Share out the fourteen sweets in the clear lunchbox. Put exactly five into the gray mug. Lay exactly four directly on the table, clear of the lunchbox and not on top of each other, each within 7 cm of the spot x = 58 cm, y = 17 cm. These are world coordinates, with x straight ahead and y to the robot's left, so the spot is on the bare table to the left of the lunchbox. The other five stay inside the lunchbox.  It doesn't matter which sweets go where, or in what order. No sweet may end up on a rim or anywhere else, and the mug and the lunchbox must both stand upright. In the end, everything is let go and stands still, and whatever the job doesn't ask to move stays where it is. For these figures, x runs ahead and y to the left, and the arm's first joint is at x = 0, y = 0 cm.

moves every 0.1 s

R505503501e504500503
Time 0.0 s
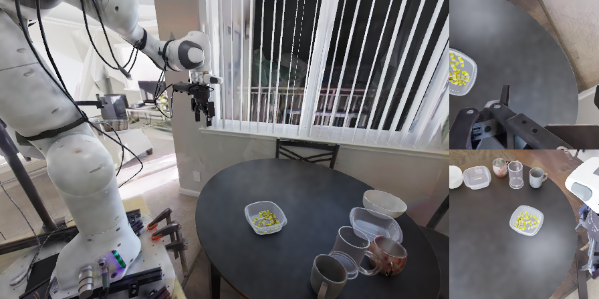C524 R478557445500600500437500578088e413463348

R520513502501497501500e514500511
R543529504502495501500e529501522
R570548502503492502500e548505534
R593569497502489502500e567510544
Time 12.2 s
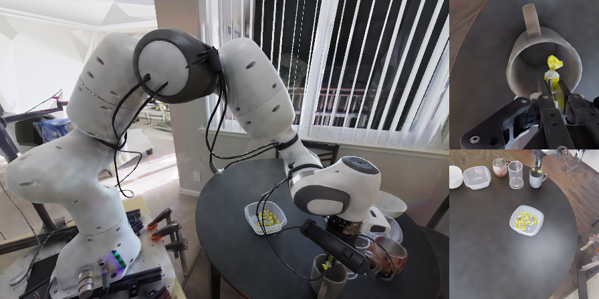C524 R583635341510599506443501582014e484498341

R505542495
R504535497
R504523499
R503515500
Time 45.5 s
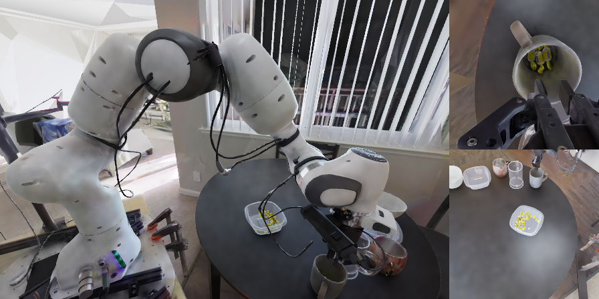C524 R583630339502600499475501597021e484498342

R496500501
R495499501
R495498501
R495497501
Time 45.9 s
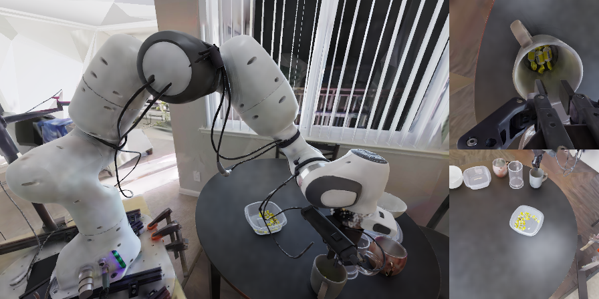C524 R583630339502600499475501597021e484498342

R495497501
R495497501
R496497501
R497497501
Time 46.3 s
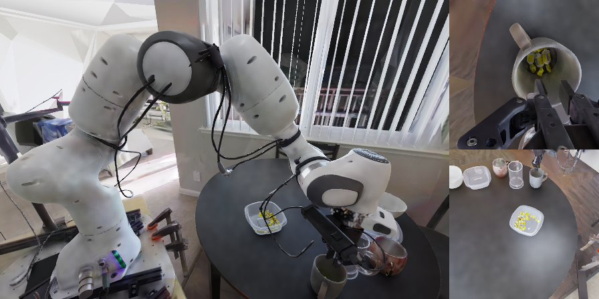C524 R582630339500600499475501597021e484498342

R498498501
R498498501
R498498500
R498498500
R498498500
R498498500
R498498500
R498498500
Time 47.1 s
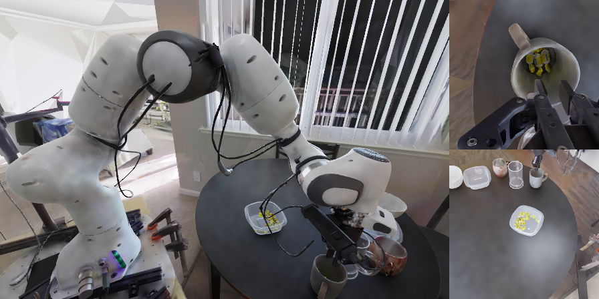C524 R582630339500600499475501597021e484498343

R498499500
R498500499
R498500499
R498501499
hold
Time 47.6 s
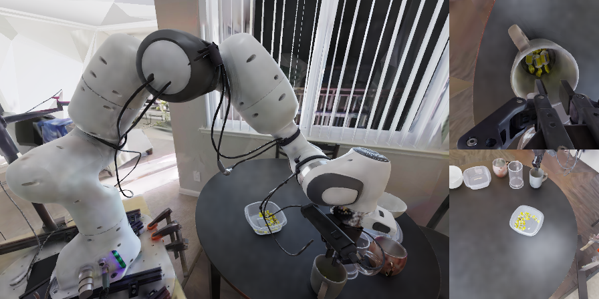C524 R582630339499600499475501597021e484498343

R499500502e500499500
R497501508499501501500e500499504
R493503519499503501500e499499509
R488505532497506503500e499499515
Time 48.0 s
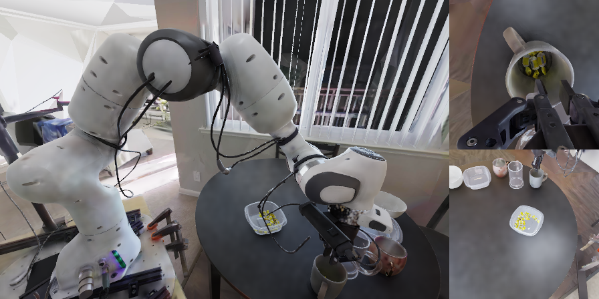C524 R580630342498600498477501597021e484497344

R483507543496508504500e498498522
R478508551494510504500e497498527
R474509555493511504500e496497530
R469509556491512504500e494496533
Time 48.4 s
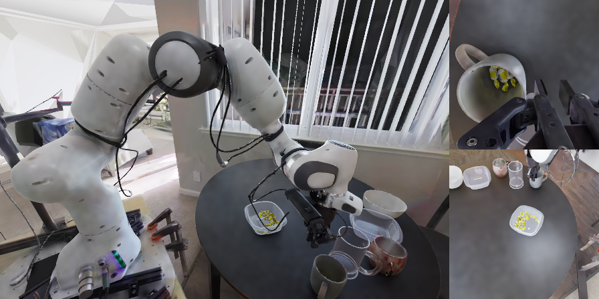C524 R575633356494600494485505599021e483497350

R465509555489514503500e492496534
R463508553488514502500e490496535
R461508550488515500500e488495535
R460507547488514499500e487495534
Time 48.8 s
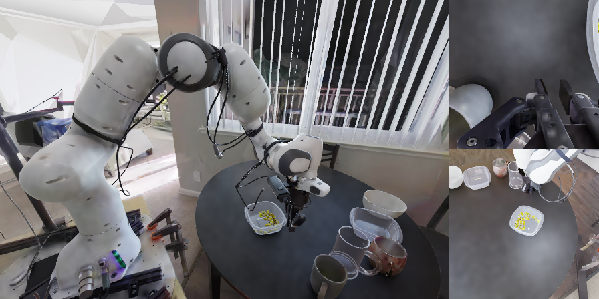C524 R561636377490598483500517599021e480496362

R461506542488514498500e486495532
R463504537488513497500e485496530
R466503532489512496500e486496527
R470502526490510496500e486496523
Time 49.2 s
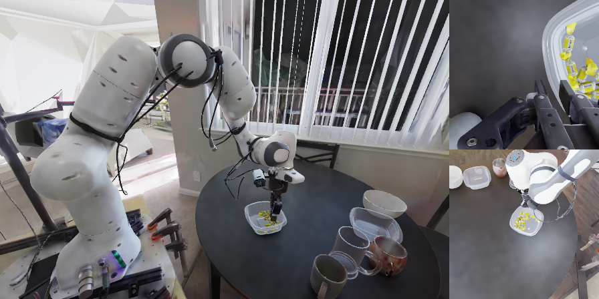C524 R549638390490596473514529595021e476495372

R475501520491509496500e488497518
R481500514493507496500e491497514
R489500507496505497500e494498509
R495499501498503498500e496499504
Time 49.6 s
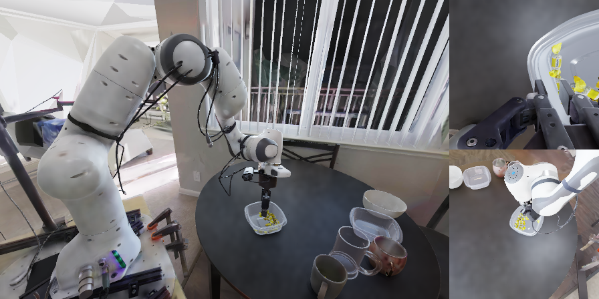C524 R542639396491594467521534592021e473494376

R500499498
R503499497
R503499499
R502499500
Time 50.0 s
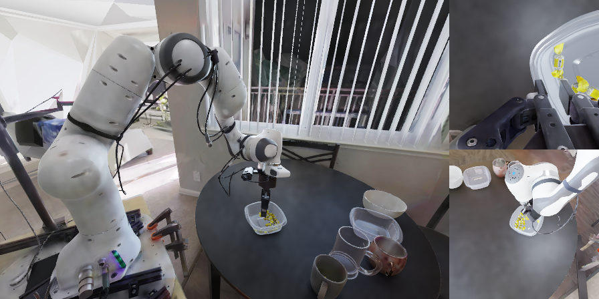C524 R542639395491594467522535591021e473494376

R502500501
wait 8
R502515502
R502530504
R503545505
R504542505
R503542504
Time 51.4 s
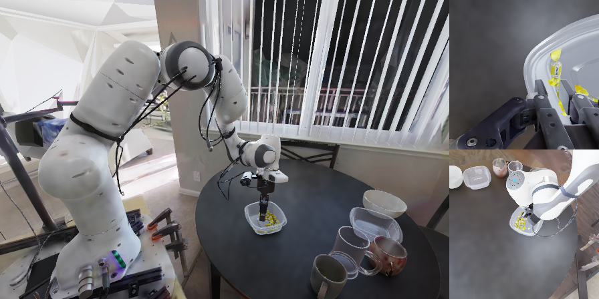C524 R541646395491594466522535591021e475498378

R502540504
R502532504
R502526503
R504518503
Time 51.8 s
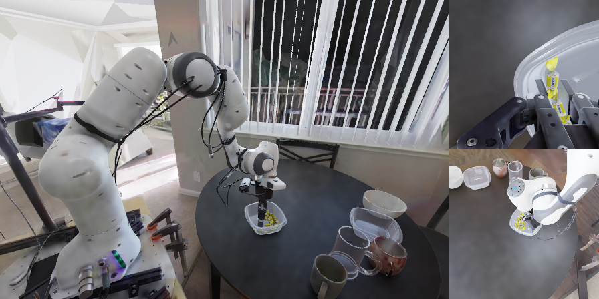C524 R540653396491594466522535591021e477503380

R505512502
R505509502
R505508502
R504508502
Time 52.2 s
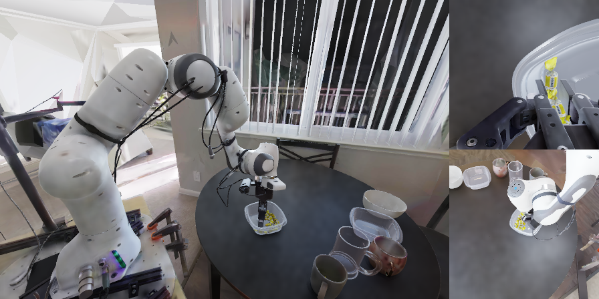C524 R540654396491594466522535591021e478503380

R504508502
R502512501
R501515501
R499516500
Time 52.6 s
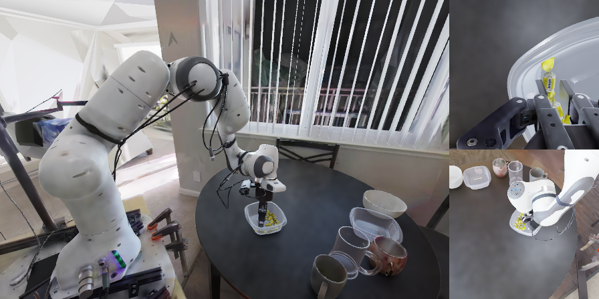C524 R541657396491594467522534591021e479505381

R499515500
R499512500
R500509500
R500505500
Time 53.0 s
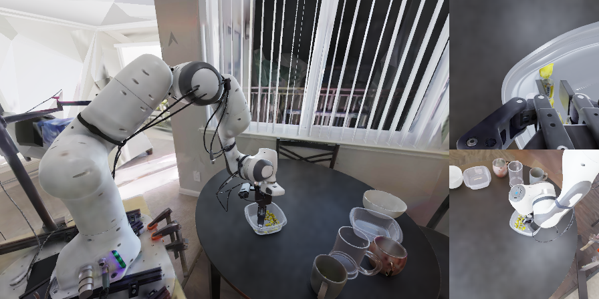C524 R540660396491594467522535591021e480508382

R501503500
R501502500500500500478
R501501500500500500478
R500501500500500500481
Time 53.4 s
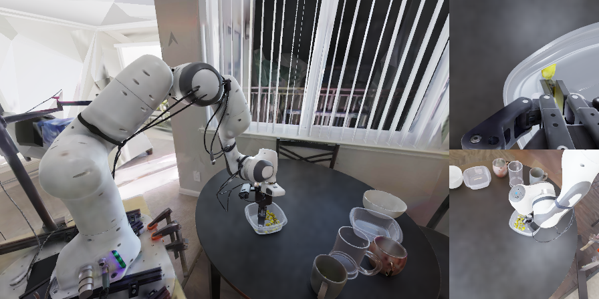C524 R540661395491594466522535591012e480508382

R499501501500500500488
R493497500500500500488
R488493499500500500488
R489479503
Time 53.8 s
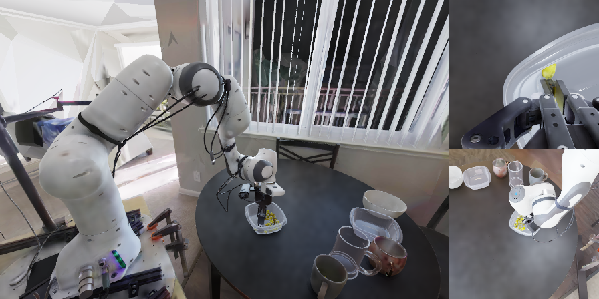C524 R540661396492594466522535591012e480507382

R489465507
R492453509507500499490
R492444508513500498490
R490440503518501497490
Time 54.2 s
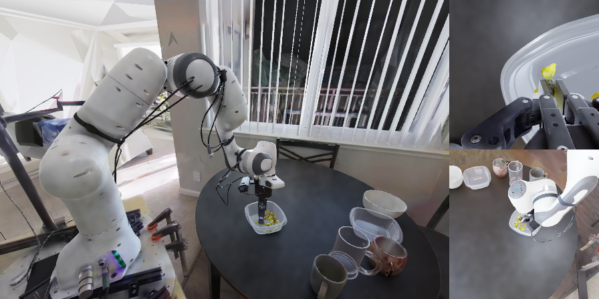C524 R542652400495596472523528593012e477501379

R487440498522500497490
R485441494523500497490
R484442493523499497490
R484457494517499498490
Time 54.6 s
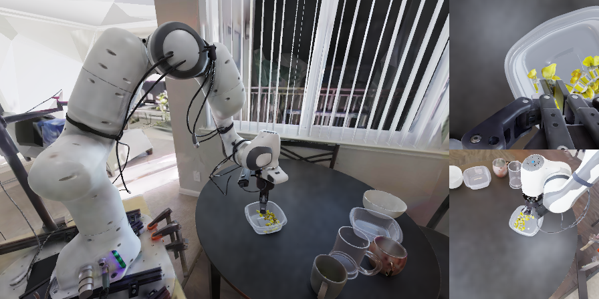C524 R542639401499600491525509596012e473490369

R484471495510498499490
R487485498505498500490
R490494503503498501490
R495499504503498501490
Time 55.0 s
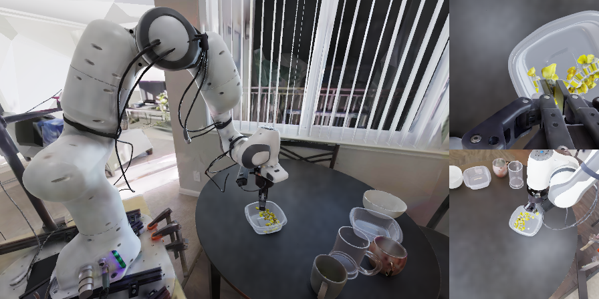C524 R541634400501600498525502597012e469485364

R498500503
R501502503
R501502503
R501501502
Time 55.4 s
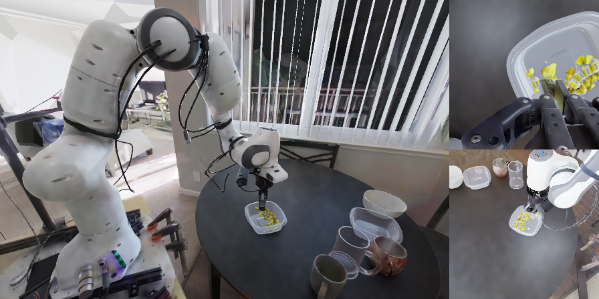C524 R541634400501600498525502597012e470485364

R501500502
R501499502
R500499502
R500499502
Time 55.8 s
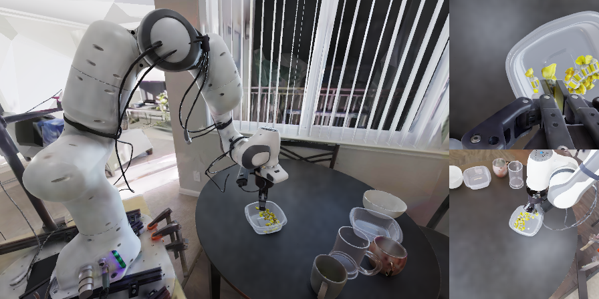C524 R541635400500600498524501597012e470486364

hold
hold
hold
hold
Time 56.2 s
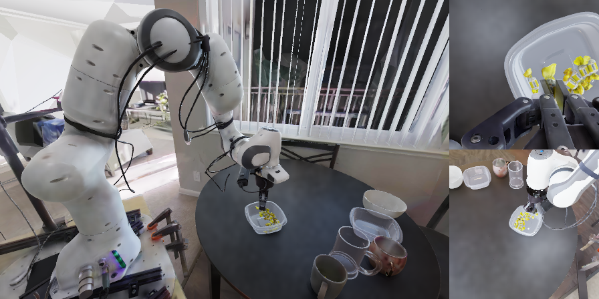C524 R541634401500600500524500597012e470486363

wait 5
R502500497e501501500
R509499491499498500490e503502498
R520498481499495500490e506504494
R532497469499492500490e510506490
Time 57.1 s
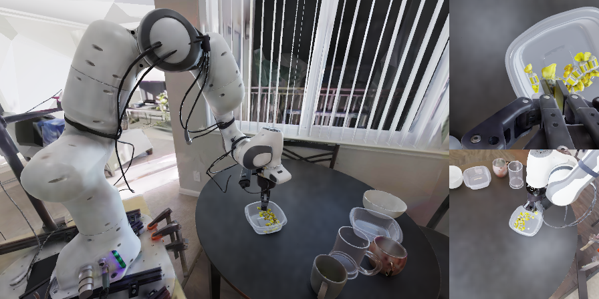C524 R544634399501600500521499598012e471486362

R541497456499490501490e514509486
R547496445498488502490e516512483
R550496437498485502490e518513481
R551495432498484502490e518515479
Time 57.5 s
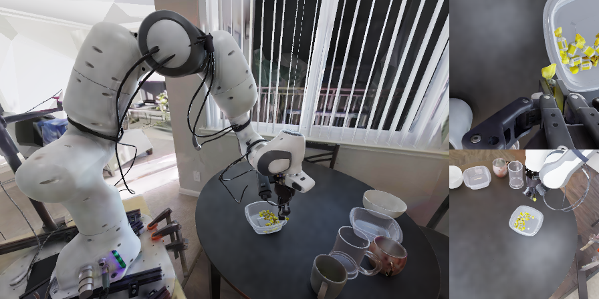C524 R559632382502600500508500600012e475488356

R549495428498483503490e518516478
R546494426499482503490e518517477
R542494427499482503490e517517478
R537494430499483502490e515516479
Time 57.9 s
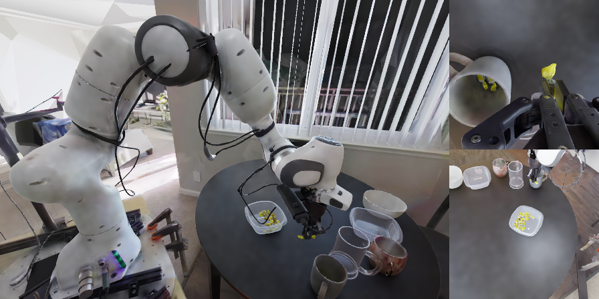C524 R573630359502600500491500600012e479492349

R530495436499484502490e513515481
R524495446499486503490e511514484
R517496458499489503490e509512488
R511497473499492503490e507509493
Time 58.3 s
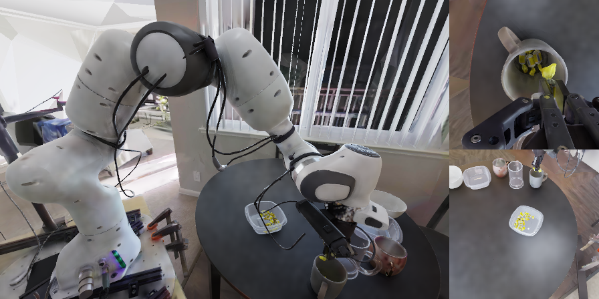C524 R581628341502600500478500598011e482495343

R506498487499495502490e504506498
R502499496500497502490
hold
hold
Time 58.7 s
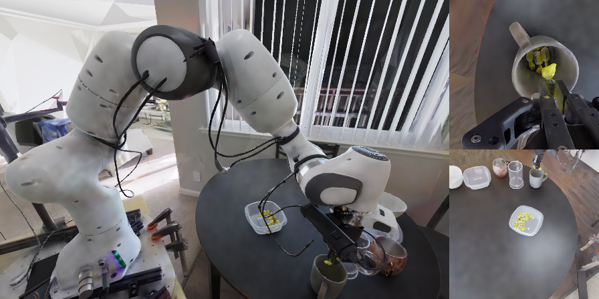C524 R582628339502600500475500597011e483496342

R498499500
R498499500
hold
hold
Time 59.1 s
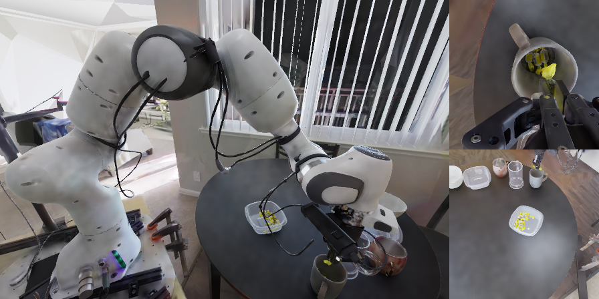C524 R582628339500600500474500597011e483497342

hold
hold
R501515500
R502530499
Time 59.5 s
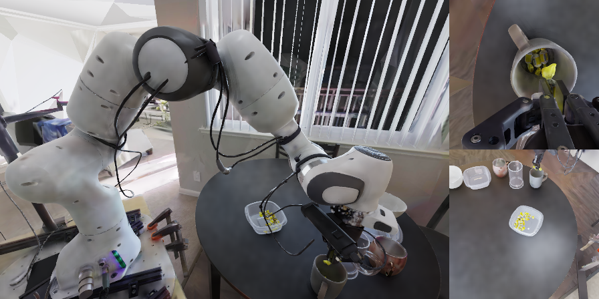C524 R581629339499600500474499597011e484498342

R502529499
R505535499
R507537499
R508535499
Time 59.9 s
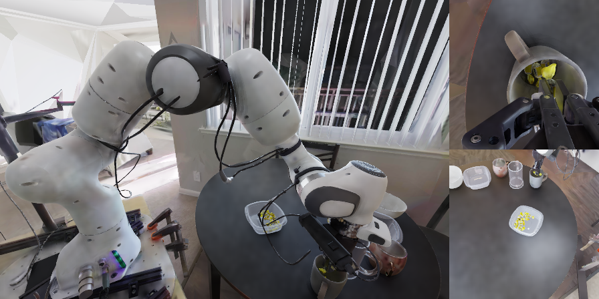C524 R581639339497600500474499597011e487503342

R507532499
R506524499499500497490
R505517499499500497490
R506508499499500497490
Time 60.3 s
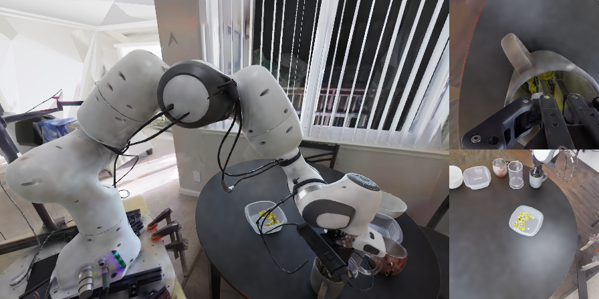C524 R580647339497600500474499597011e490508342

R506503499499500497490
R506500499499501497490
R505499498499501497490
R504500498499501497514
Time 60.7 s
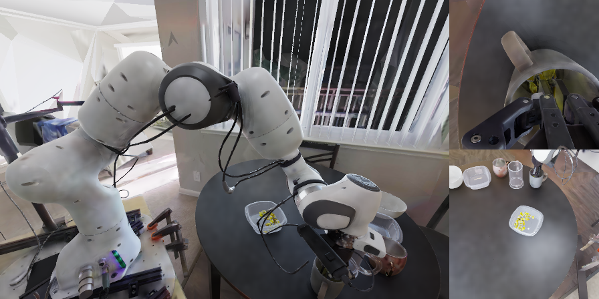C524 R581647339498600500474500597011e490509342

R503501499500501497508
R502501499500501498508
hold
R492497500
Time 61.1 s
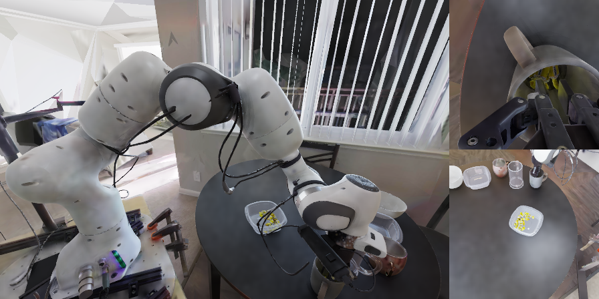C524 R582648339500600500474500597019e490509342

R486494501
R485479501
R485464501
R487453501
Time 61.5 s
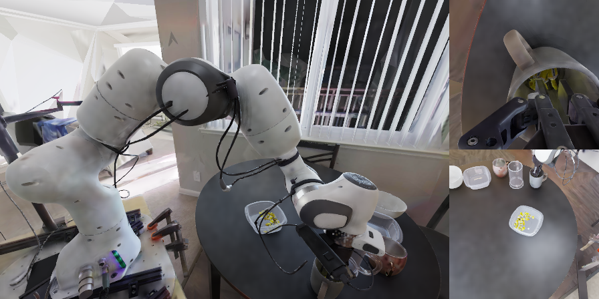C524 R582645339501600500474501597019e489506342

R488448501
R486447501
R485449501
R485463501500501503500
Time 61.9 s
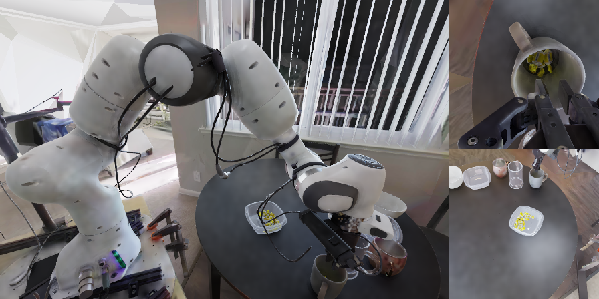C524 R582632339503600499474501597019e485499342

R484476501500501503500
R487490501500501503500
R490497501500501504500
R494500501500500503500
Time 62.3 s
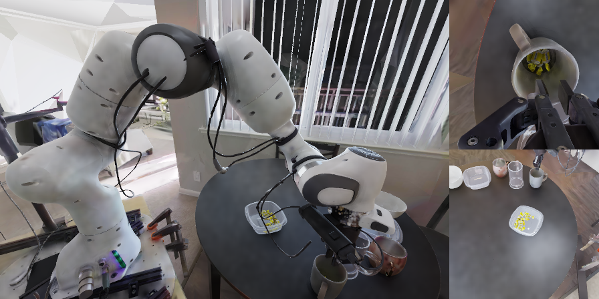C524 R581629339502600499474501597019e483496342

R498501501500500503500
R500503500500500503500
R501502500
hold
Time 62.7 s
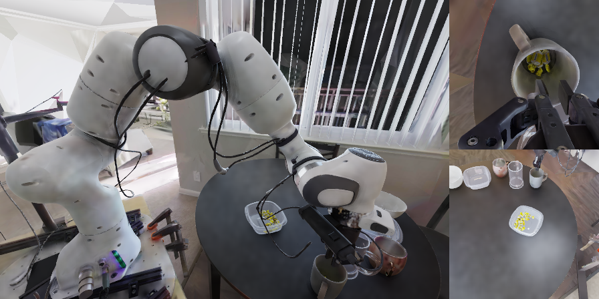C524 R582630339502600499474501597019e483497342

hold
hold
hold
hold
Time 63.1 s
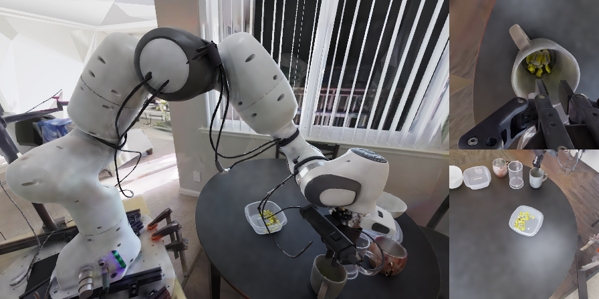C524 R582630339501600500474501597019e484497342

hold
hold
hold
R498502506499499500500e500500503
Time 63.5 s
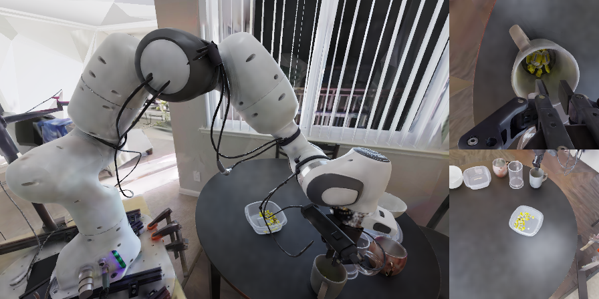C524 R582629339500600500474500597019e484498343

R496505520496496499500e500500513
R493509542492490498500e499499527
R488514566487484497500e497498542
R482517587484479494500e492497556
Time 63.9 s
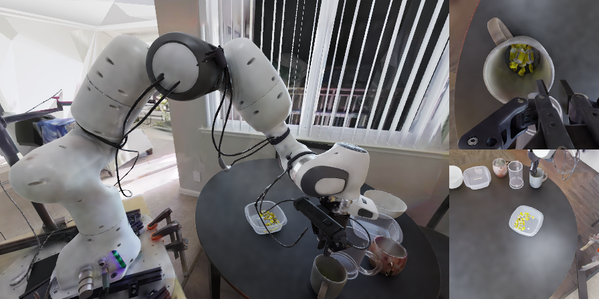C524 R581631348499600494466506594019e484498348

R474518602484475491500e487496564
R466518608485472489500e480494567
R458516606488471489500e475493564
R453513597491471489500e471493557
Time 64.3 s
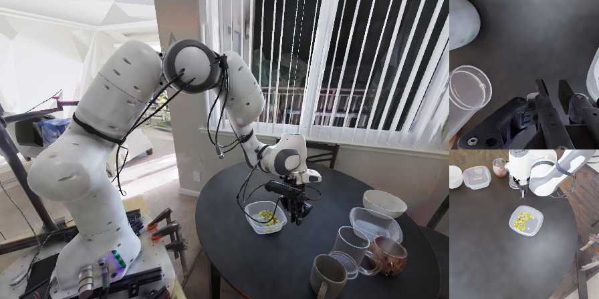C524 R570638387513597477440526576019e479498370

R453510582494473490500e471492547
R458507563497478492500e474492535
R468503539499484494500e480492521
R482499516501491496500e488492508
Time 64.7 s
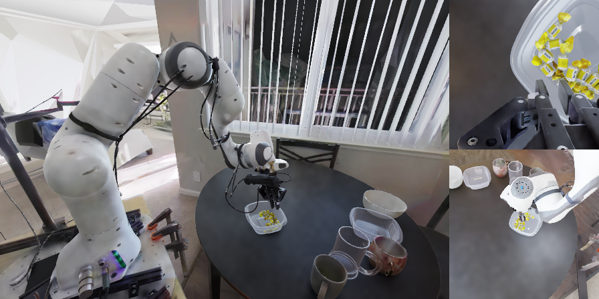C524 R558642409525594476427534560019e472498383

R492497501502495498500
R497495495502498499500
R497495495502498499500
R495495498503498499500
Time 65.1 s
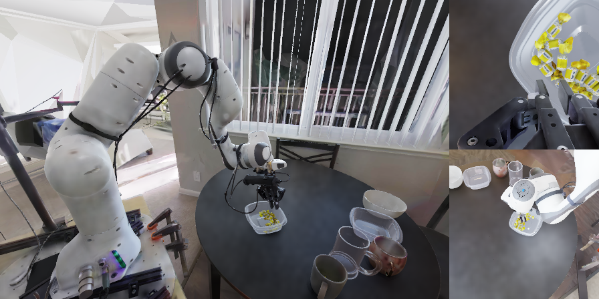C524 R558642409526593476427536558019e471498384

R495496500503498499500
R494495499
R495495498
R496495499
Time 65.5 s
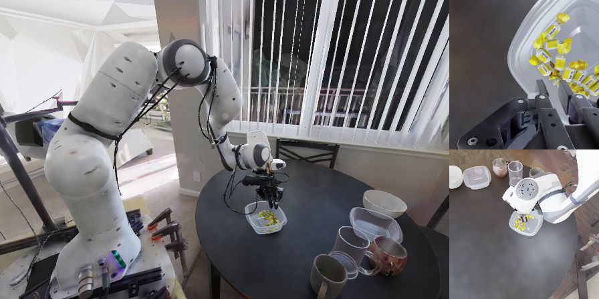C524 R557641409527594478426535558019e471497383

R498497500
hold
hold
R500502501
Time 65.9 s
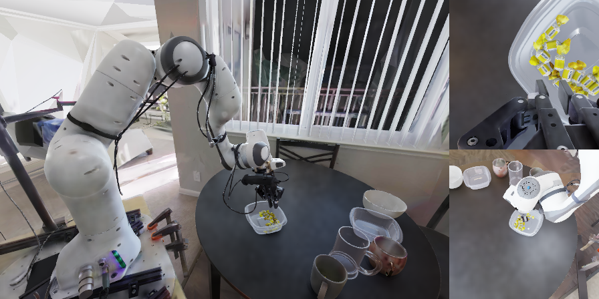C524 R556640408527594478426535558019e471496383

R500502501
R501502501
R501502501
R501502501
R501502501
R501502501
R501502501
R500517499500504500500
R499531496500509500500
R499537495500510500500
R499540496500513500500
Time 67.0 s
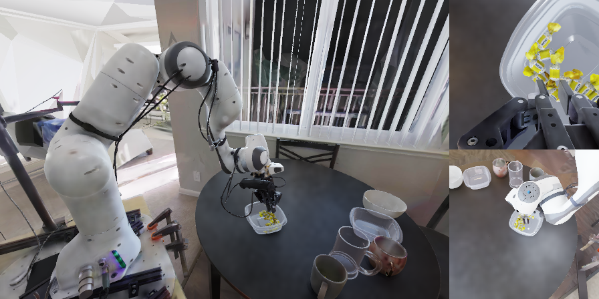C524 R554647407525594477431534564019e472499384

R500539495500516500500
R503530497499512499500
R504521499499507499500
R506511501499504499500
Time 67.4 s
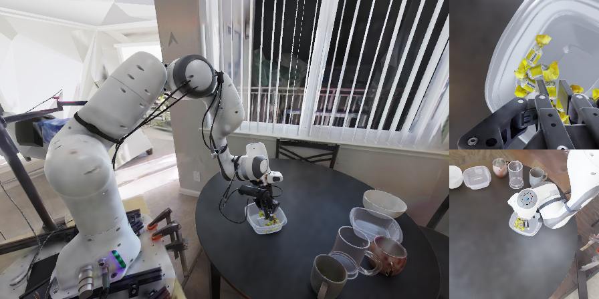C524 R553655405521594474438533571019e475505386

R506505502
R506501502
R505501501
R505501501
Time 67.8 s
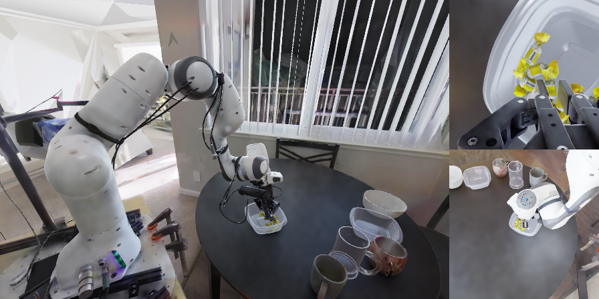C524 R553656406522594474439533572019e475506387

R504501500
R504506500
R503510500
R502513500
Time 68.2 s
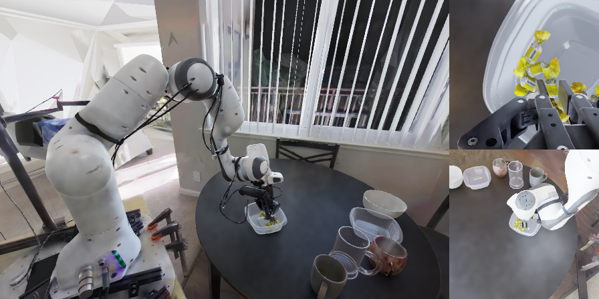C524 R554657406522594474440534572019e475507388

R502514500
R502512500
R502510500
R502507500
